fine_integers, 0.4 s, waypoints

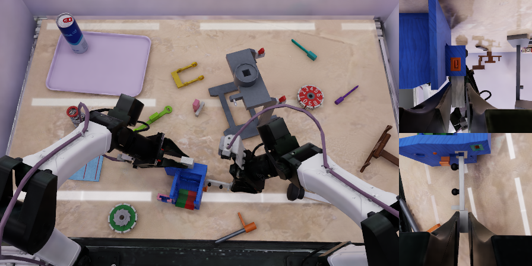R 202 -78 47, -7 74 -67, 94 -18 -30, 10. L 249 57 89, -14 -69 -71, 98 -20 0, 16. Camera 1 -10 907, 37 3 -93, 2 -100 -2
20171,-7784,4733,-19168,-13827,-5337,976,24909,5666,8860,19538,16012,-8058,1610

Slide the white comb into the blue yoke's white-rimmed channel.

20532,-6977,4806,-19153,-13830,-5348,0,24936,5689,8862,19525,16028,-8049,0
